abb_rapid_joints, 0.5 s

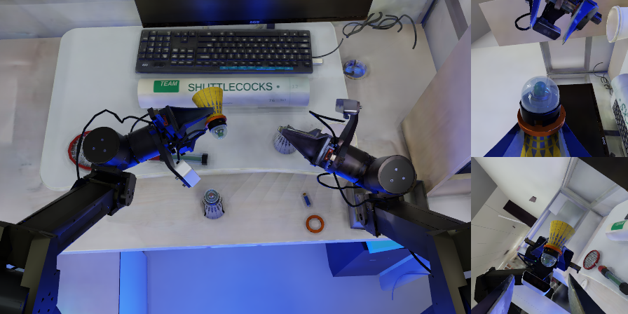R joints 9 95 39 84 -54 78, 362 -96 269, 40 88 24, 57 -3 -82, 51. L joints -15 104 57 67 55 81, 406 36 267, 30 -93 19, 12 -16 -98, 34. Camera 14 5 909, 43 -2 -90, -5 -100 -1
T_ROB_R: MoveAbsJ [9.1,95.3,38.6,84.3,-53.7,78.2], vmax, fine, tool0;
T_ROB_R: g_MoveTo 50.8;
T_ROB_L: MoveAbsJ [-15.2,103.8,56.5,67.4,54.7,80.6], vmax, fine, tool0;
T_ROB_L: g_MoveTo 33.7;

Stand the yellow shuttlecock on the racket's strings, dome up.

T_ROB_R: MoveAbsJ [9.1,95.2,38.5,84.3,-54.2,78.5], vmax, fine, tool0;
T_ROB_R: g_MoveTo 51.1;
T_ROB_L: MoveAbsJ [3.5,98.7,41.2,66.6,51.1,36.0], vmax, fine, tool0;
T_ROB_L: g_MoveTo 0.0;
